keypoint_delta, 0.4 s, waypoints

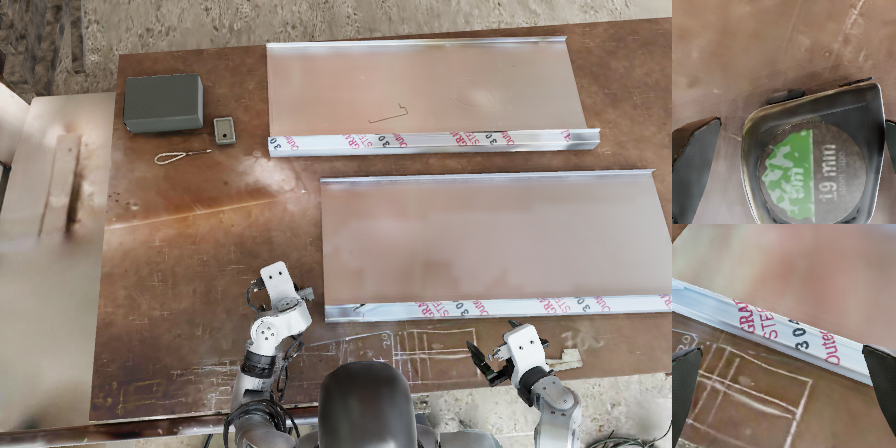R 280 933 167, -35 58 74, 91 2 41, 82. L -106 1086 270, -19 89 42, 92 1 39, 81. Camera 1126, 0 93 38, 100 0 0

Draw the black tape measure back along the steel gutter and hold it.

R377536524503517488503520487 L433479530549484500524487565
